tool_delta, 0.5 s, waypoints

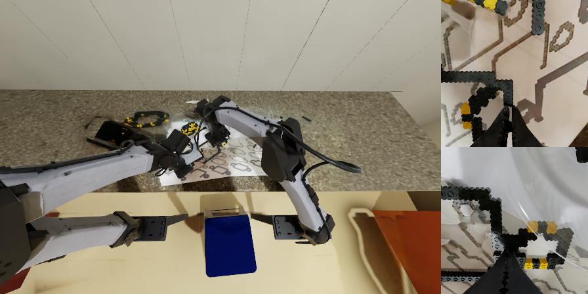R -5 554 291, 2 100 -1, 80 -1 59, 0. L -143 560 166, 18 98 12, 60 -1 -80, 6. Camera 573, 1 90 44, 100 -1 0

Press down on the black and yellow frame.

R500501502500499500500 L500495501501501500499
